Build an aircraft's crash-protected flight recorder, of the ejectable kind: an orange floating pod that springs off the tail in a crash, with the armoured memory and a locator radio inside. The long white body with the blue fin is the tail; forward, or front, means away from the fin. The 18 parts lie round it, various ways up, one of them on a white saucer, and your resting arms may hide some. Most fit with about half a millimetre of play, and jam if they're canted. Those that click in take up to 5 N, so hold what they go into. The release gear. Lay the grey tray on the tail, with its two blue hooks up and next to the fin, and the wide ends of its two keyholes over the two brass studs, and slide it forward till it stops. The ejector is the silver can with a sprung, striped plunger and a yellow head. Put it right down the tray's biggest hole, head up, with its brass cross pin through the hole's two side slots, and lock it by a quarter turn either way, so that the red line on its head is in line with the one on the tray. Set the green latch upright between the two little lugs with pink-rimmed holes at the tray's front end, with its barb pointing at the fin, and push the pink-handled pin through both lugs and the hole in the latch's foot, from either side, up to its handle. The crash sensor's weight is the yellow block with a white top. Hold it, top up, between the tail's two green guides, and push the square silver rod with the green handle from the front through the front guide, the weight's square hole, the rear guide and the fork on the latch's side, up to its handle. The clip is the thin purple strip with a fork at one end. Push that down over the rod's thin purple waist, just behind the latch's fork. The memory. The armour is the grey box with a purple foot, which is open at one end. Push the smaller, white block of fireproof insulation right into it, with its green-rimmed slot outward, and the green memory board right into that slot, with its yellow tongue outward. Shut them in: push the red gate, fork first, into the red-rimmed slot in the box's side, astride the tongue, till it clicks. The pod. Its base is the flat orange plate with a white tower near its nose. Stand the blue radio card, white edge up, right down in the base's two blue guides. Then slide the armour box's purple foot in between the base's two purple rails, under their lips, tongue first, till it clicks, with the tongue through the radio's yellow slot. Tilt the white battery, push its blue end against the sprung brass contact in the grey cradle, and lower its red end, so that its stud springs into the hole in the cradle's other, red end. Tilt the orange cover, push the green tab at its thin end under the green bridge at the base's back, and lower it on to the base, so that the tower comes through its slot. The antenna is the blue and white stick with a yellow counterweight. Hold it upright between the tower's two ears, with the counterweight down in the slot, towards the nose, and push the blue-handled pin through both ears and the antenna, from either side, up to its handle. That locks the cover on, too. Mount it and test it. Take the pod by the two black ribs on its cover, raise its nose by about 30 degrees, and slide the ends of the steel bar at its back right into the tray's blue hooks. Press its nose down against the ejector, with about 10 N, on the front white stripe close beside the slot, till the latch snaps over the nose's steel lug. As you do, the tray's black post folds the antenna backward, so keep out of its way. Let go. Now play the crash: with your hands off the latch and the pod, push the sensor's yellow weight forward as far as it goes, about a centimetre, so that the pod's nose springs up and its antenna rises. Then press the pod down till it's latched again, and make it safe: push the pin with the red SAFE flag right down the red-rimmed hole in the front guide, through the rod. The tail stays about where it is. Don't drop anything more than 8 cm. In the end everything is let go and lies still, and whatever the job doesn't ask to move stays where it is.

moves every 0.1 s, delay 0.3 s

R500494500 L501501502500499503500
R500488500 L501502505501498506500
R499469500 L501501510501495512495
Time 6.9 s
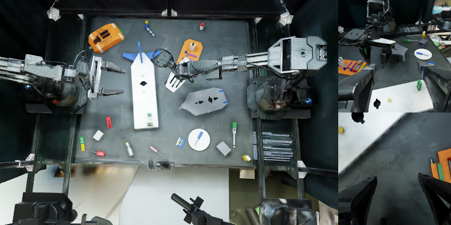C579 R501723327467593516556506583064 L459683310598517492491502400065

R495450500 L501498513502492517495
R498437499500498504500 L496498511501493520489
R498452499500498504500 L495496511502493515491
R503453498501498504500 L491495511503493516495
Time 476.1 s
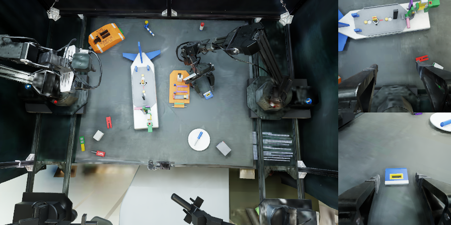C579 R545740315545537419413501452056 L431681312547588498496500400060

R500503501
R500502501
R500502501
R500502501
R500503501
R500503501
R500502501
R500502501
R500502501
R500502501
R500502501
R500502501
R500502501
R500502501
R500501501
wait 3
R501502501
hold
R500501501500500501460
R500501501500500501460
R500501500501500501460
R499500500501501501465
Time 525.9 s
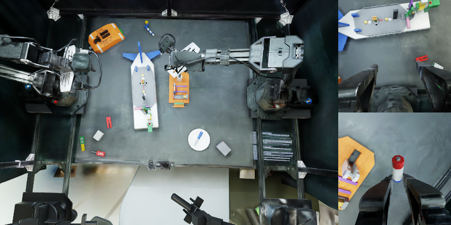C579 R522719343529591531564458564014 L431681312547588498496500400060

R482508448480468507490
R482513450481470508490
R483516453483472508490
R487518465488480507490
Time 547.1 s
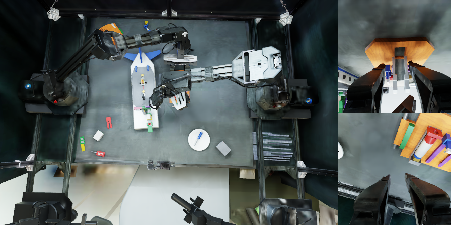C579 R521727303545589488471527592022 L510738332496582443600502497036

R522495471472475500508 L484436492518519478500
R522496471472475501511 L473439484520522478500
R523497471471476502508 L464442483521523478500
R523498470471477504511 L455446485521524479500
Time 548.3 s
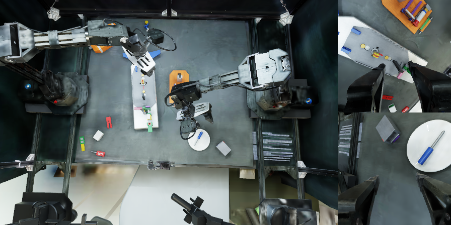C579 R540725275560564452422559480057 L474697325525596489559476423036

R529509468468488510500 L433476480516527489500
R530512470470489510500 L437480479514527490500
R530514472473491508500 L441484479512526492500
R523513481482495504500 L459492486508518495500
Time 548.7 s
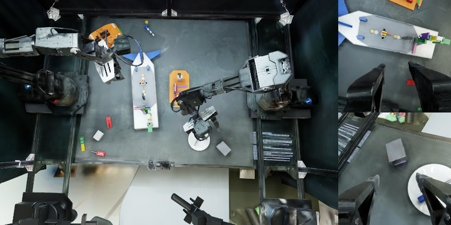C579 R546725265561554442421534449057 L454688320536593498531485406036

R518511488489497500500 L474496491505511497500
R512508495495499498500 L487500497503505499500
R510507497498500496500 L494502499
R509506499499500496500 L498502500
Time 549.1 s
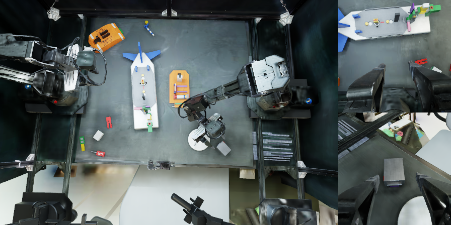C579 R554728255561542433426501433057 L433681312547588498499498400036

R509506500499499496500 L499502501
R509505500500499496500 L498502500
R509505500500499496500 L498502500
R509505500500499496500 L499502500
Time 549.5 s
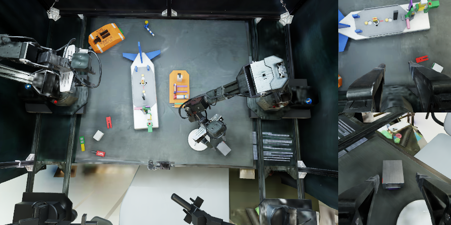C579 R554729254561541432426498433057 L431680312547588498496500400036

R509505500500499496500 L499502501
R508505500499499496500 L499502501
R508505500499499496500
R508505500500500496500 L499502500
R509505500500500496500 L499502500
R508505500500500496500 L499502500
R508504500499499496500
R508504500499499496500
R508504500500499496500
R508504500500499496500
R508505500499499496500
R508505500499500496500
R508504500500500496500
R508504500500499496500
R508504500500499496500
R507504500500500496500
R508504500499499496500
R508504500499499496500
R508504500499499496500
R508505500500500496500
R508505500500500496500
R507504499500500496500
R508504499499499496500
R510507498499499496500
R513511497499499495500
R517518493499500494500
R520521491499500494500
R521520491500500494500
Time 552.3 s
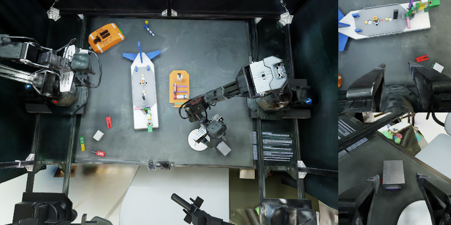C579 R555730254561541432426498432057 L431681312547588498496500400036

R517514495500500495500
R515513496500499496500
R513513497500499496500
R514513496500500495500
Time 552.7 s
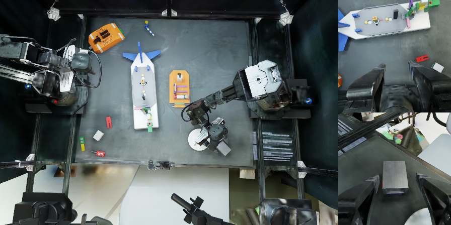C579 R558734251562539432426499433057 L431681312547588498496500400036

R515512496500500495500
R514511497500500496500
R514511497500499496500
R513510498500499496500
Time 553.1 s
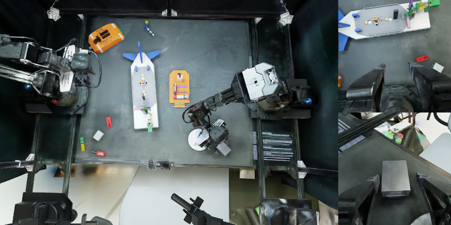C579 R559737250562539432426500433057 L431681312547588498496500400036

R514510498500499495500
R512508499500499496500
R511506500499500496500
R510505501499500496500
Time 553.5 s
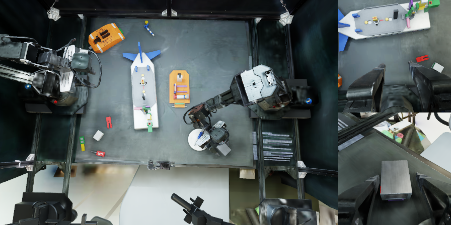C579 R560739248562539432426500433057 L431681312547588498496500400036

R510505501500500496500
R510505502500500496500
R510505501500500496500
R510505501500500495500
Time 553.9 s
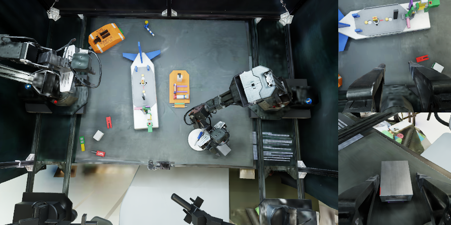C579 R561740248562539432426499433057 L431681312547588498496500400036

R510505502500499496500
R510504502500499496500
R510504502500499496500
R510504502500499496500
R510504501500499496500
R510504501500500496500
R510504501500499496500
R510504501500499496500
R510504501500499496500
R509503501500499496500
R510504501500499496500
R510503501500499496500
R510504501500499496500
R510504501500499496500
R510504501500499496500
R509503501500499496500
R510504501500499496500
R510504501500499496500
R510504501500499496460
R510504501500499496460
R510504501500499496460
R510504501500499496462
R509504501500500496462
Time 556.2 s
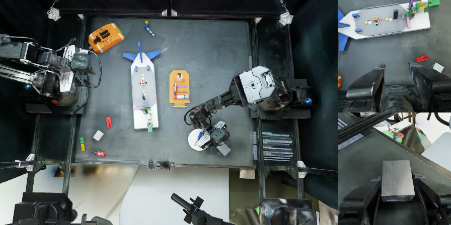C579 R561740248562539432426500433042 L431681312547588498496500400036

R510504501500499496461
R510504501500499496490
R510504501500499496490
R510504501500500496490
R509503501500500496490
R510504501500499496490
R509504501500499496490
R510504501500499496490
R509503501500499496490
R510504501500499496490
R510504501500499496490
R510504501500499496490
R510504501500499496490
R510504501500499496490
R510504501500499496490
R509503501500499496490
R510504501500499496490
R510504501500499496490
R510504501500499496490
R509503501500499496490
R510504501500499496490
R510504501500499496490
R510504501500499496490
R510503501500499496490
R510504501500499496490
R508503501500500496490
R508503501500500496490
R508500501500499497490
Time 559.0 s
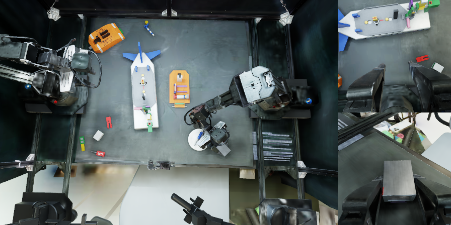C579 R561740248562538432426500433040 L431681312547588498496500400036

R508497501500499497490
R508483501500500497490
R506468501
R501459507504504495490
R497459513507507493490
R490470524513514488490
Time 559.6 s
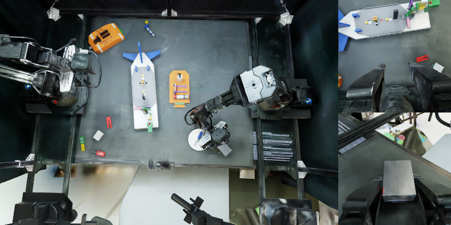C579 R562737248563537432426501433040 L431681312547588498496500400036

R483480533517520485490
R480489539520524482490
R479492541520526481490
R479494541519526480490
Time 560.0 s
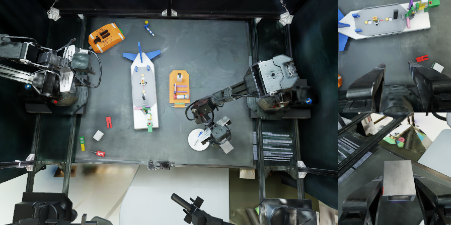C579 R560725253559540430420517443040 L431681312547588498496500400036

R479495542518526481490
R479495542517526481490
R478495542517527481490
R476495543517527481490
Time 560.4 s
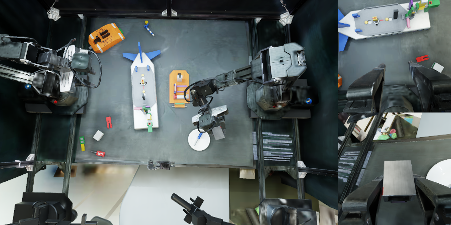C579 R552723267546546424415549478040 L431681312547588498496500400036

R476496544516527481490
R477497545515527482490
R477497545515528482490
R478497546514528482490
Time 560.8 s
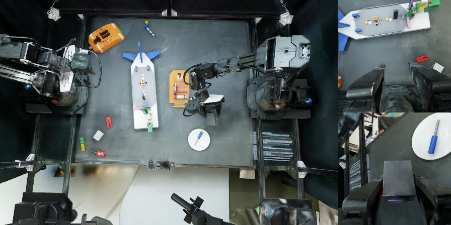C579 R546722282534553422432571519040 L431681312547588498496500400036

R478497547514528482490
R479498548513529482490
R481499547512529482490
R482502548511529481490
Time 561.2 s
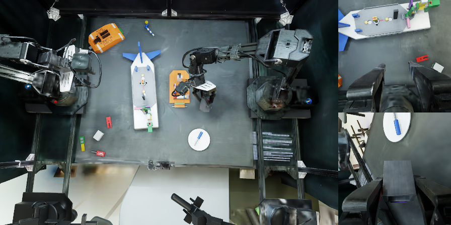C579 R539721297522561424465577552040 L431681312547588498496500400036

R483503549511530481490
R483505549511530481490
R484505549510530481490
R484505549510530481490
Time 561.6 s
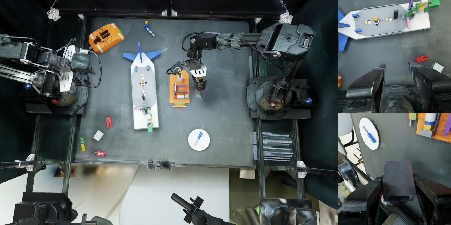C579 R533720313511569429507571570040 L431681312547588498496500400036

R485506550509531482490
R486506551509531482490
R486507551509531483490
R487507551509532483490
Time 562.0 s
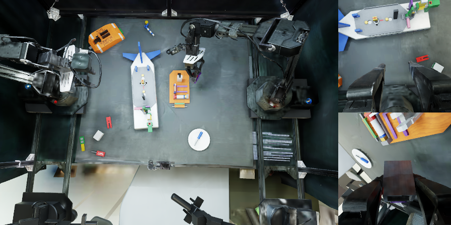C579 R528722329504577436551554568040 L431681312547588498496500400036

R487507551509532484490
R488508552509532484490
R488509552509532485490
R489511548508531487490
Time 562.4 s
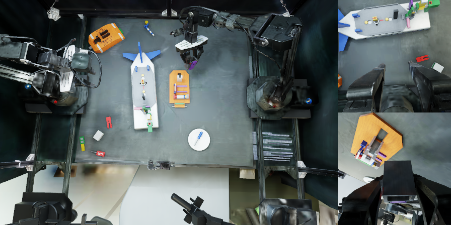C579 R524723343499583444581533548040 L431681312547588498496500400036

R490513545507529488490
R493517533505520492490
R495520522504511496490
R497516513503505499490
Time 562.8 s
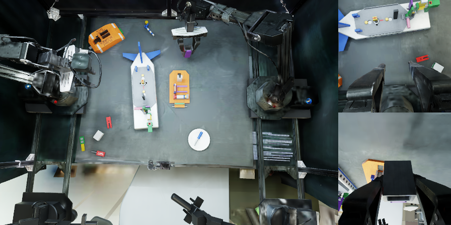C579 R520727361497589455599509509040 L431681312547588498496500400036

R498510508
R499505506
R500503505
R500502504
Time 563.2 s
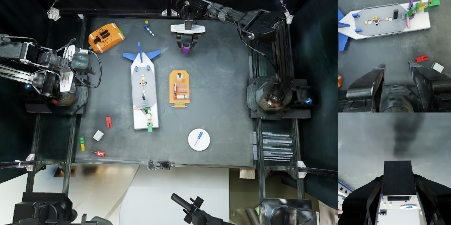C579 R518733367496591459600503496040 L431681312547588498496500400036

R501502504
R501502504
R501502504
R501502504
R501502504
R501501504
R500500503
hold
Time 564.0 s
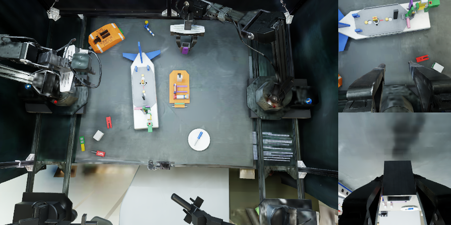C579 R518733367496591459600503496040 L431681312547588498496500400036

hold
R499499502
R499499502
R499499501
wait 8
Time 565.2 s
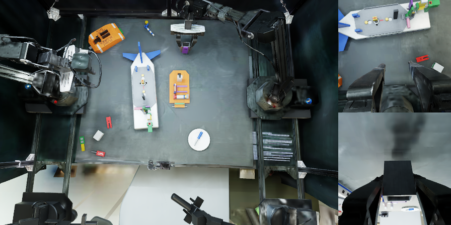C579 R518734368495591459600503495040 L431681312547588498496500400036

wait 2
R499502499
R498504499499499499490
R497506499
R497507498500498499490
R496508498
R496506498
R496504497
R496503496500498500490
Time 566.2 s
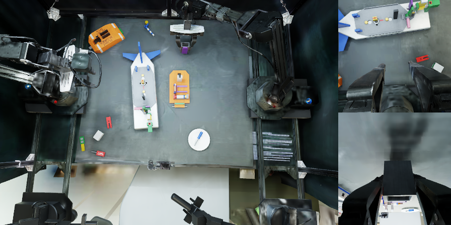C579 R518736369496591459600502495040 L431681312547588498496500400036

R496502496
R497501496
R497500495
R498500496
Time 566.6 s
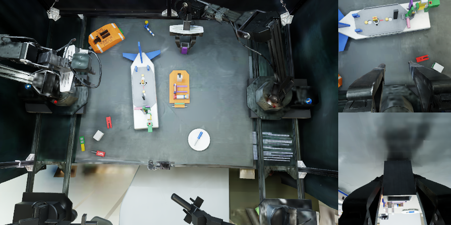C579 R517737369497591459600502495040 L431681312547588498496500400036

R498500496
R497500496
R498500496
R498500496
R498500496
R498500496
R498500496
R498500496
R498500496
R499500498
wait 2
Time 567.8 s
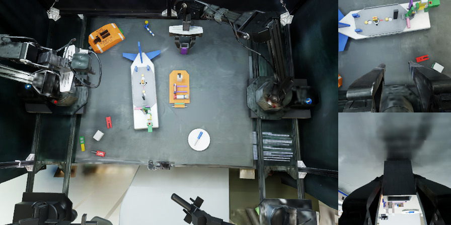C579 R517738369497591459600502496040 L431681312547588498496500400036

hold
R500502499
R500504499
R500506499
R501508499
R501506499
R501504498
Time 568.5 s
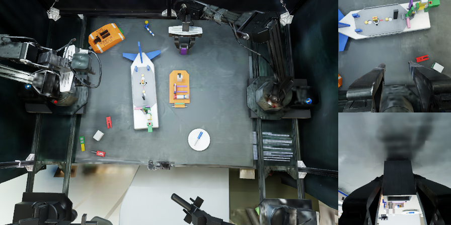C579 R516738369497591459600502496040 L431681312547588498496500400036

R500500500
hold
hold
hold
hold
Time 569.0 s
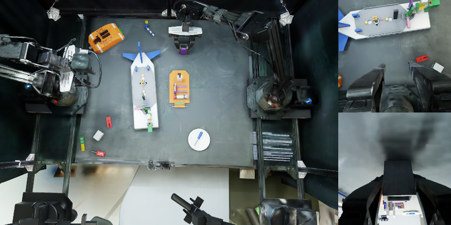C579 R516739369497591459600502496040 L431681312547588498496500400036

R500500500500500500520 L499506496497498503500
R499500500501500501520 L498511493494497505500
R500498501501500501517 L496525482488492513500
R501496501 L494536474483488520500
R501487504 L492543467480484525505
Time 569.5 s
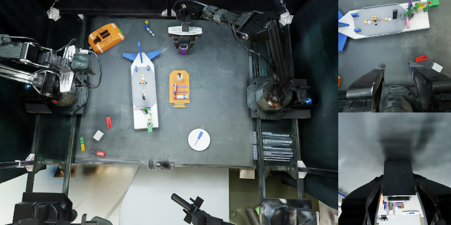C579 R516739369497591459600502496049 L431681311546589497496498400036

R501479508 L491545464479483527505
R499467510502498502500 L491546462481482527506
R498458510504496503500 L491545461482481528500
R496450498510489508500 L490543461485481528500
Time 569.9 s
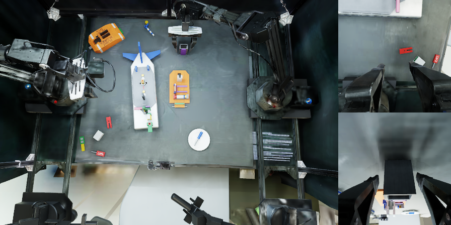C579 R516738369497591459600502497058 L429693302525595484515479403039

R494447484515481512500 L489542462487480529500
R499448467519476515500 L488542464490478530500
R506452455521473515500 L488541465493477530500
R517455452521472515500 L488538468496479528500
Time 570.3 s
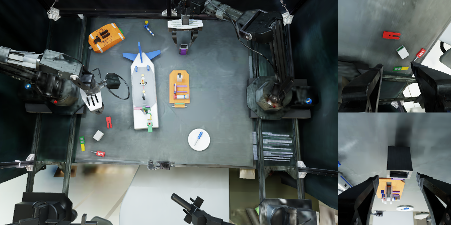C579 R516726370497593464600506507058 L426709289498594467546472416044

R527459454520473514500 L488535471497481526500
R535463455519474513500 L490523480498486519500
R540466456518475513500 L493513488499491512500
R545469456517475512500 L495505495500496506500
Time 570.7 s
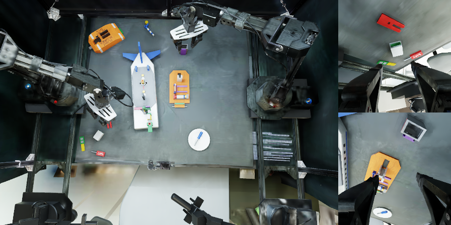C579 R518710355488598485589517543058 L423724277475587457574489434044

R547472457516475511500 L496501498
R549476456515474510500 L497498499
R550479456514474509500 L497498499
R550482454513473508500 L497498499
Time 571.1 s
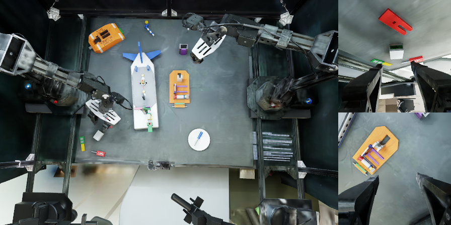C579 R531696340474597501567517572058 L422730273468583454581499442044

R550484453512471508500 L497498499
R547489454510471507500 L497498499
R544493457508471505500 L497498499
R530500470505480502500 L498498499
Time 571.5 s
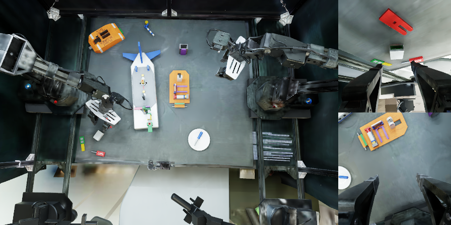C579 R548686323459591507536509593058 L422730273468583454581499442044

R517504483503488499500 L498498499
R507508493502495497500 L499498500
R502509499501498497500
R499510500500500497500
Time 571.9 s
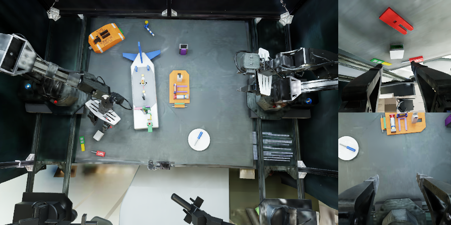C579 R561680309449586501505502600058 L421730273468583454582500442044

R499510501500501496500
R498510501500501496500
R498510501500501496500
R499509501500501497500
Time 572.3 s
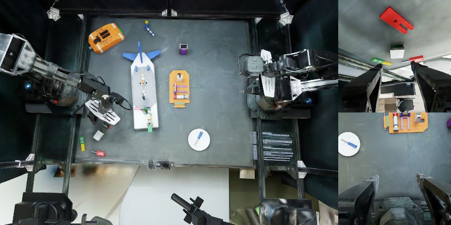C579 R563680308449586500502501600058 L421730273467582454581500442044

R499509500500501496500
R498509500500501496500
R498509500500500496500
R498509500499501497500
